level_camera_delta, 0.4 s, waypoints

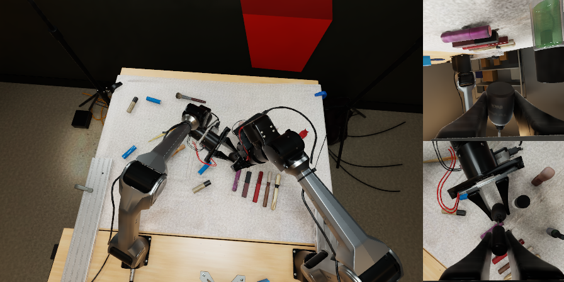R 107 703 214, -21 95 23, 79 3 61, 17. L 86 797 240, 82 29 -50, 54 -7 84, 28. Camera 904, 1 94 35, 100 -1 0

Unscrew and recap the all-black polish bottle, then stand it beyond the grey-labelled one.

R495523505499500498483 L500500500500500500472
